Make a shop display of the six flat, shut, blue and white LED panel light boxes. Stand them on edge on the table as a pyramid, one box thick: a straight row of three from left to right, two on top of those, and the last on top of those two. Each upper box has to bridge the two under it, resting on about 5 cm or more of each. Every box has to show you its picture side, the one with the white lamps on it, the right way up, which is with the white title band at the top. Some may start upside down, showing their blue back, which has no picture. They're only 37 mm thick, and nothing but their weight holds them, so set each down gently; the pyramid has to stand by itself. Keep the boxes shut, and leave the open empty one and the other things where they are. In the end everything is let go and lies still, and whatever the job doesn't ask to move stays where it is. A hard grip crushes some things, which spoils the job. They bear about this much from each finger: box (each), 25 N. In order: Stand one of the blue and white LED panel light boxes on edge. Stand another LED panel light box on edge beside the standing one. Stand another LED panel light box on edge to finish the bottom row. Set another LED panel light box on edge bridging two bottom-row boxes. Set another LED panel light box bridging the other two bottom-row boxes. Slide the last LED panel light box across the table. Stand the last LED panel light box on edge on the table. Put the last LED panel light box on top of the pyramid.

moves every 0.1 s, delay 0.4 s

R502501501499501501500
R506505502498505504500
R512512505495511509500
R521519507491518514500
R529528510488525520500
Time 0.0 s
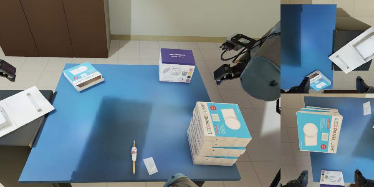C544 R576607373499587548400501496088 L394607368498588548400499497087

R537535511484532525500
R543543511480539529500
R547548510477544532500
R550553508474548533500
R552557506471551534500
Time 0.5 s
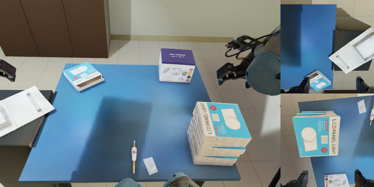C544 R581611374495590543401491509088 L394607368498588548400499497087

R552559503469553534500
R550560500467553533500
R548559497466552531500
R544557494466549529500
R540553493467546526500
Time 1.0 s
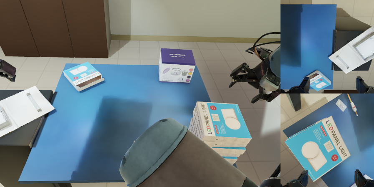C544 R596628377478595524428468561088 L394607368498588548400499497087

R535548492469541523500
R530541492473535520500
R524533493477528516500
R517524494483520512500
R511516496489513507500
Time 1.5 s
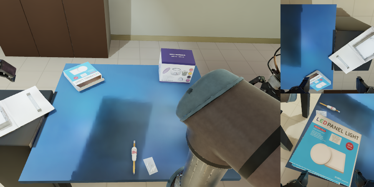C544 R608643376459591510474478594087 L394607368498588548400499497087

R506509497494507504500
R504505499497504502500
R502502499
hold
hold
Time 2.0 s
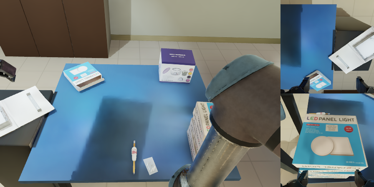C544 R615653374447585503503498600087 L394607368498588548400499497087

hold
hold
L503500503
L511501511501500497500
L525502523501501494500
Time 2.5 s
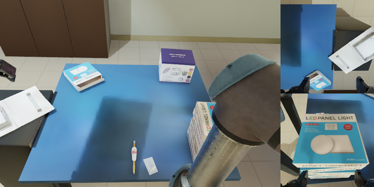C544 R616654374446584503505500600087 L394607368498588548400499497087

L543503538502501490500
L562506552503502486500
L582508564503503482500
L602511573503504478500
L584510558502503482500
L598513560501504480500
L613518559500505478500
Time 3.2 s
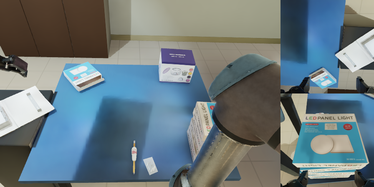C544 R616654374446584503506500600087 L403608376505587549400506498087

L594515546500504482500
L613520547499506478500
L629526543497507476500
L606522533497506480500
L624528529495507477500
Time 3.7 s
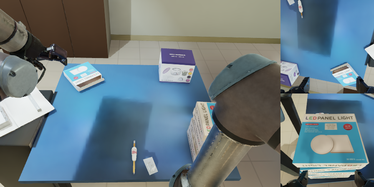C544 R616654374446584503506500600087 L435612397527582550404529503087

L637534521493509475500
L612529514494507480500
L625535505492509478500
L633542494490511477500
L607534492491509482500
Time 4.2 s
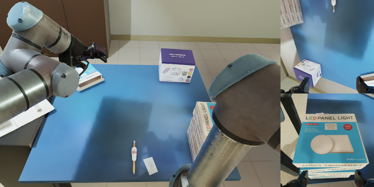C544 R616654374446584503506500600087 L470619408548575545414550508087

L616541481489511480500
L618546470487512480500
L593537473490510484500
L597542463488512483500
L594545454487513484500
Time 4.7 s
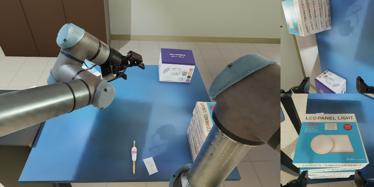C544 R616654374446584503506500600087 L507630408567566533428569510087

L595550445486514484500
L590551439485514485500
L580549438486514486500
L566544442487512489500
L551536450489510491500
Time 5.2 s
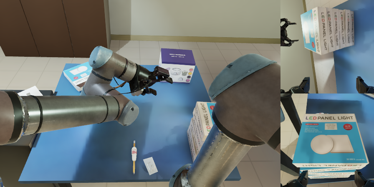C544 R616654374446584503506500600087 L534641399580557518441581509087

L535527462492508494500
L522517475495505496500
L512510486497503498500
L507505493
L503503496
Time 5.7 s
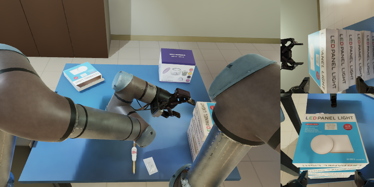C544 R616654374446584503506500600087 L558656381589546499454589503087

L502502498
L501501499
hold
hold
hold
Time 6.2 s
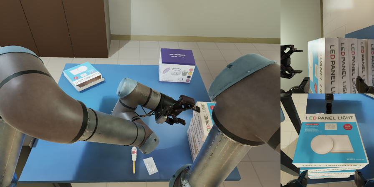C544 R616654374446584503506500600087 L561658377590544495456590502087

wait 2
R500506501 L501502500500500500486
R499511501 L502505500500500500486
R498516501 L503507500500500500486
R497520501 L504509500
R496522501 L505509500500499500492
R495523501500499500500 L505509500
R492521501 L506508499
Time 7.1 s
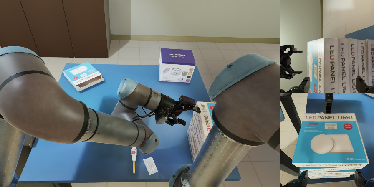C544 R616655374446584503505500600087 L561659377590544495456590502085

R489519502 L507508499
R485514502 L509507499
R482509502 L509506499
R480505501 L510504500
R479502501 L510503500
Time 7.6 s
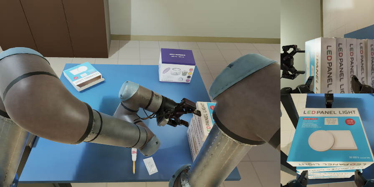C544 R614661374446584503505500600087 L563662377590544496456590502073

R478501501 L508502500
R477501501 L506501500
R477500501 L503500500
R477500501
R477500501
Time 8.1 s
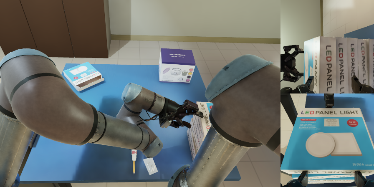C544 R609663375446584503505500600087 L565663377590544496456590502073

R477500501
R481500501
R485500501
R490500501
R494500501
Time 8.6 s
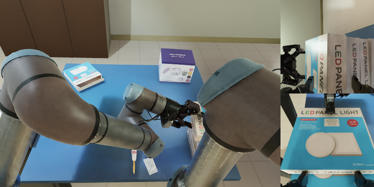C544 R602663375446584503505500600087 L567663376590544496456590502073

R501496501 L500493500
R507491500 L500486500
R515483500 L503472500500500500490
R522476499 L505461500501500499490
R526473499 L508454500501500499481
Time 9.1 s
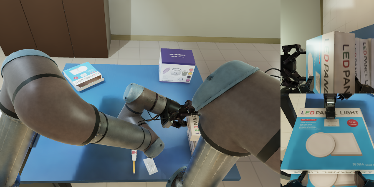C544 R598663375446584503505500600087 L567663376590544496456590502073

R527472499 L511451499501500499481
R525475499 L512456499500500500468
R522478499 L512462499500500500474
R516485499 L509473499500500500478
R511490499 L506482500500500500483
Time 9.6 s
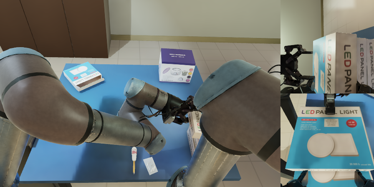C544 R602658375446584503505500600087 L568656377590544496456590502066

R506495499 L503489500500500499489
R504498499 L502493500
R503499500 L501495500
R502500500 L501496500
R502500500 L501496500
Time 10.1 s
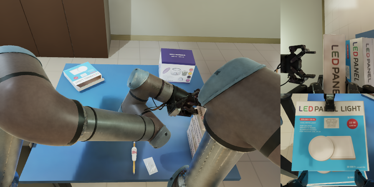C544 R607652375446584503505500600087 L570647376589544496456590502038

L500497500
L500498500
hold
hold
hold
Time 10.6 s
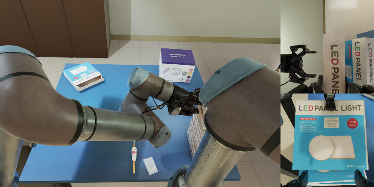C544 R608652375446584503505500600087 L571645376590544496456590501038

L500501500500500501505
L500501500500500501505
L500501500500500501505
L500501500500500500505
hold
hold
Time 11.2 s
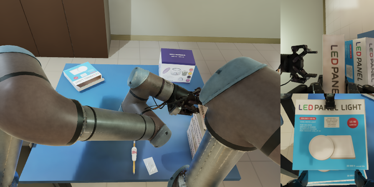C544 R608652375446584503505500600087 L571645376590544496456590502037

hold
hold
L500501500500500500494
L500501500500500500494
L500501500500500501494
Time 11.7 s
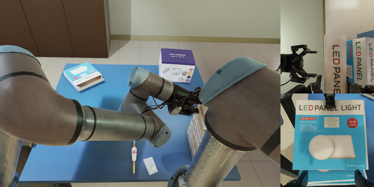C544 R608652375446584503505500600087 L571645376590544496456590502043

hold
hold
hold
hold
hold
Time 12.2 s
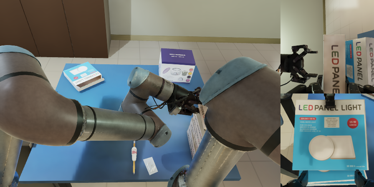C544 R608652375446584503505500600087 L571645376590544496457590502039

L500498500
L500498500
hold
hold
hold
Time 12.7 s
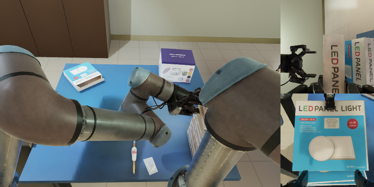C544 R608652375446584503505500600087 L571645376589545496455590502037

hold
R501498500 L499496500500500502500
R502496500500500499500 L498493500500500505500
R504491500500500497500 L493487501500502510500
R505487500500500495500 L489482502501503514500
R507483500499500493500 L483477503501507519500
R508480500499500491500 L478473505502509523500
R509478500499500490500 L474472505503512525500
R509477500500500490500 L472471505503514526500
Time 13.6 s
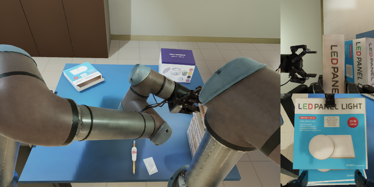C544 R609651375447585503505500600087 L570643376587549495451587502037

R509478500500500491500 L472472504504516526500
R509479500500500491500 L473473504505517526500
R508481500500500492500 L474475503506518525500
R508482500500500492500 L475476503507519525500
R507483500500500493500 L477478503507519524500
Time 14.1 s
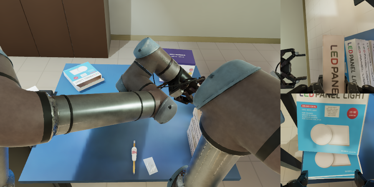C544 R611646375454589502505500600087 L565635378574566489434575510037

R507484500500500493500 L479481503508520524500
R506485500500500494500 L480485502509520524500
R506486500500500494500 L482486502510520523500
R505488500500500495500 L483487502510520522500
R505489500500500495500 L485489502511520522500
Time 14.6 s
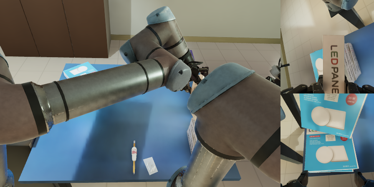C544 R613640374461592502505500600087 L558627379552584483421555528037

R504490500500500496500 L487491503512521521500
R504491500500500496500 L488492503513521521500
R503493500500500497500 L490494503514521519500
R503494500 L491495502514520518500
R502495500 L493497502512517515500
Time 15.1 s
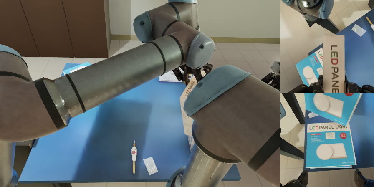C544 R615636374467594502505500600087 L552622380527595485419531550037

R502496500 L495499501511515513500
R501497500 L497500501507510509500
R501498500 L498501501504506506500
L499502501502503504500
L499503500501502502500
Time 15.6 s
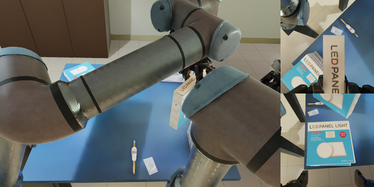C544 R615634374469595502505500600087 L549619381505600496429507570037

L499503500
L500503500
L500503500
L500502500
hold
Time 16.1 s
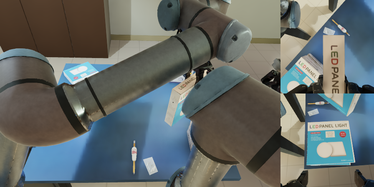C544 R616634374470595502505500600087 L549619381501600500432501573037

hold
hold
hold
hold
hold
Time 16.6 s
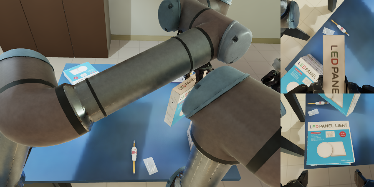C544 R616634374470595502505500600087 L549620381500600500433500574037

L498501502
L493504509500502500500
L484510520500504500500
L473516533500507500500
L460523546500510500500
L447529557500512500500
L433535565501515500500
L420541571501517500500
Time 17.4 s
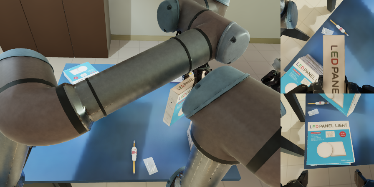C544 R616634374470595502505500600087 L547622384500600500434500575037

L407546574501519499500
L425535556501515499500
L416538555500516499500
L408541553500518500500
L393547554500520500500
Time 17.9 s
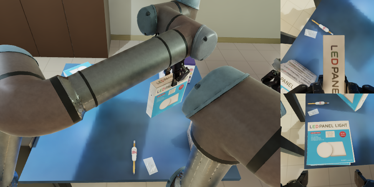C544 R616634374470595502505500600087 L531631400499600500444500583037

L413537542500516500500
L404539539501517500500
L398541534501517500500
L388545531501519500500
L381547526501520500500
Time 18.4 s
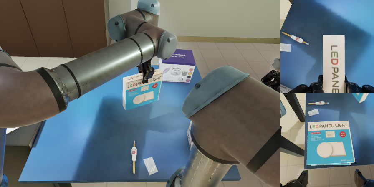C544 R616634374470595502505500600087 L505645418500600499460500592037

L408535517500515500500
L411534512500515500500
L416531507500514500500
L417531504500513500500
L422528501501512500500
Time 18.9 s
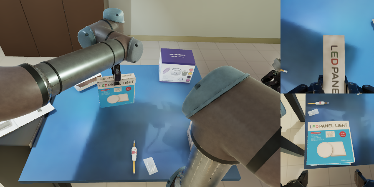C544 R616634374470595502505500600087 L473658428499600500478500598037

L434524499501510500500
L450517498501508500500
L468510498501505500500
L481504499500503500500
L490501500
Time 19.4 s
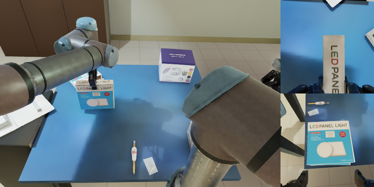C544 R616634374470595502505500600087 L446669431499600499494501600037

L495499500
L498498500
L499498500
hold
hold
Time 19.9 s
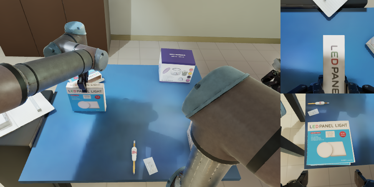C544 R616634374470595502505500600087 L438672430499600499498501600037

hold
hold
hold
hold
hold
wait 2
